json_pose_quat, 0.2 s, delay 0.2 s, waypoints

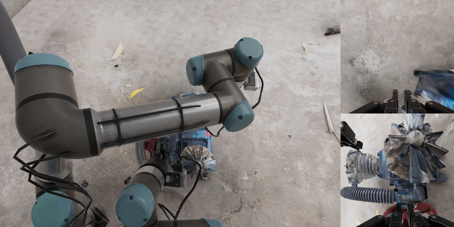R 316 77 248, 67 24 -70, -61 -36 -71, 13. L 595 38 238, 9 19 -98, -85 -50 -17, 13. Camera 37 -134 1011, 46 31 -83, 55 -83 0
{"right": {"position": [0.316, 0.077, 0.248], "rotation": [0.303, -0.787, 0.480, -0.242], "gripper": 0.013}, "left": {"position": [0.595, 0.038, 0.238], "rotation": [0.106, -0.865, 0.490, 0.010], "gripper": 0.013}}

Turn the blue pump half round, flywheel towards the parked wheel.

{"right": {"position": [0.317, 0.076, 0.245], "rotation": [0.302, -0.789, 0.477, -0.241]}, "left": {"position": [0.594, 0.039, 0.237], "rotation": [0.106, -0.866, 0.489, 0.011]}}
